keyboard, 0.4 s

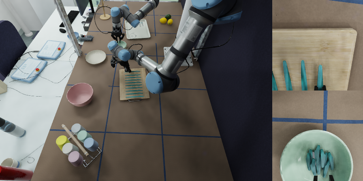R -178 916 1241, 0 100 0, -100 0 0, 22. L -57 954 871, 37 93 3, -7 0 100, 9. Camera 994, 0 82 57, 100 0 0

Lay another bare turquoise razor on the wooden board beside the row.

R> d30 w122 q23 L> f2 x9
